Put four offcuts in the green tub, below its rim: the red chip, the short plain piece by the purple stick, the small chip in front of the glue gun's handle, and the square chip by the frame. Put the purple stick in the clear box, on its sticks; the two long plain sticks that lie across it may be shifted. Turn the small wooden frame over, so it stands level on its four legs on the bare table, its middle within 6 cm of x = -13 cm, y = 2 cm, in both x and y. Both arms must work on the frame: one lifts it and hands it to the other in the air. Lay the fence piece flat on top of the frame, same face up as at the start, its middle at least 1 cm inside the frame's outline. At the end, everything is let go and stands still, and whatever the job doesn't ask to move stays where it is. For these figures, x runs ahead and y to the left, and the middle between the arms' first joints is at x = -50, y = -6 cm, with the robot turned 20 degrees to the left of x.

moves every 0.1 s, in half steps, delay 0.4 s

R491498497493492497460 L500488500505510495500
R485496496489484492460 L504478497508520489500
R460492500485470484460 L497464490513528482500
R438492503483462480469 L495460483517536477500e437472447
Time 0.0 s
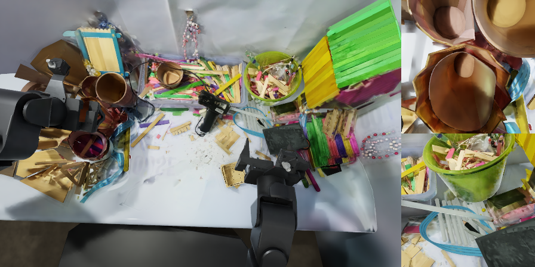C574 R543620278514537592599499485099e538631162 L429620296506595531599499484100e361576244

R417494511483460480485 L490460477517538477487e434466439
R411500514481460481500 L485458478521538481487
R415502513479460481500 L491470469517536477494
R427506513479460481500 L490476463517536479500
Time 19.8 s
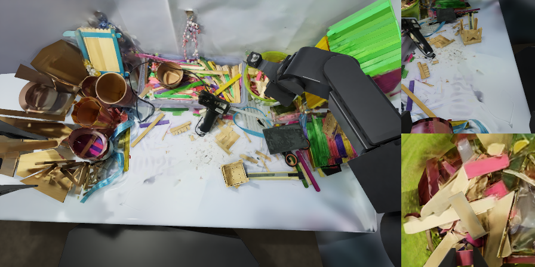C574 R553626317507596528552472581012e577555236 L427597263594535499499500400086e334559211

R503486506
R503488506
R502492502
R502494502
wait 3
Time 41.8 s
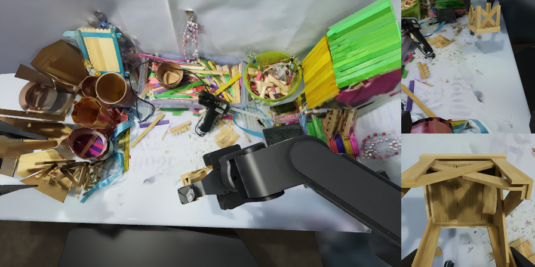C574 R509616255462592499470489595059e590555222 L427597263594534500500500400086e336561213

R521494503494522543500 L596506495500510484500
R519492503494522543500 L596506495500512486500
R519492503492520544500 L595508498500512486500
R519494503494520543500 L593510502498510484500
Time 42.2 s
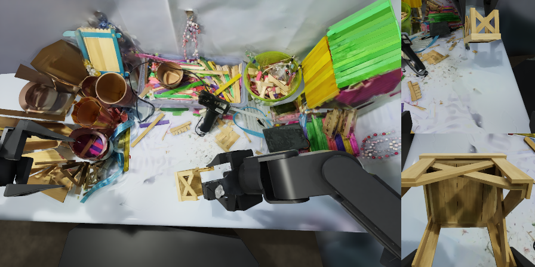C574 R507614255431572500485485598059e596563210 L444599263597525494494499400086e342573219

R519496505494520541500 L592512504498508486500
R518498501492520542500 L594512504498508486500
R519498505492520542500 L596508504498510484500
R521502503492518542500 L594512504498510486500
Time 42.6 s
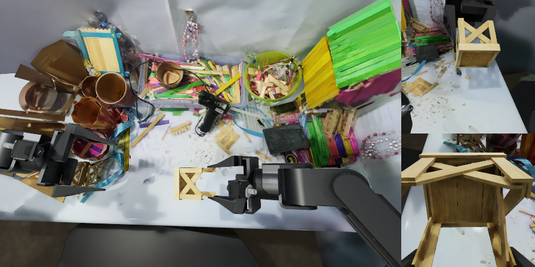C574 R506612255410543508503488599059e599570200 L463601261598514485485499401086e354586228

R519502505494518541500e493544465 L594512504498510486500
R513504506495512523500e492530477 L555508504499504494500
R503502506499504506500 L519504507
R499492508 L495502507
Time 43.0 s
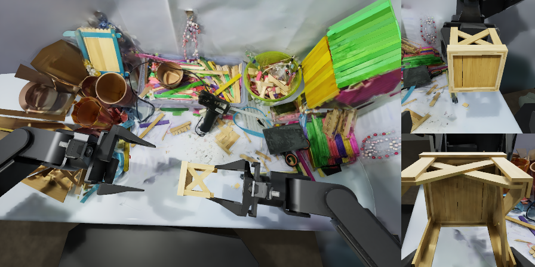C574 R506610254402509517517498598059e599576194 L482603260598503479479500402086e368597234

R501490508 L495500507
R501490508 L497498505
R503490508 L497498505
R503490508 L497500505
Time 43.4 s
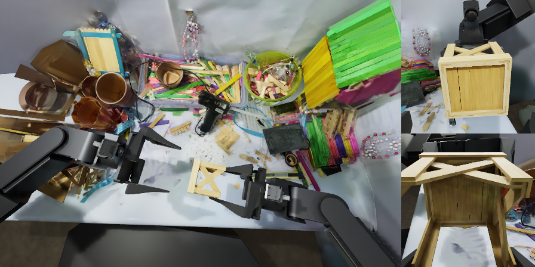C574 R508612254403501522522503597059e598581190 L489604260597499476476500403086e377601237

R501494506
R501498504
hold
hold
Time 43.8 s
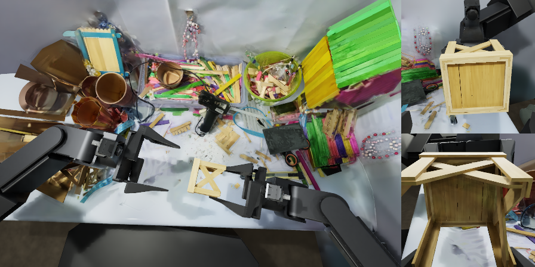C574 R508611254402500522522502598059e598581190 L489604261597500477477501403086e376601238

hold
hold
hold
L525494488498498502500
L549488478497496507500
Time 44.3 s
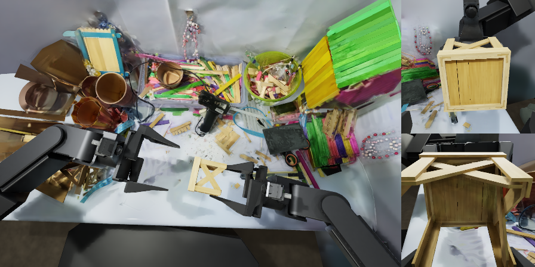C574 R508611255403500522522501597059e598580190 L489604261597500477477501403086e377601238

L557482465
L561478460503508493500
L545488477501506496500
L532492485
L521494491
L515492492
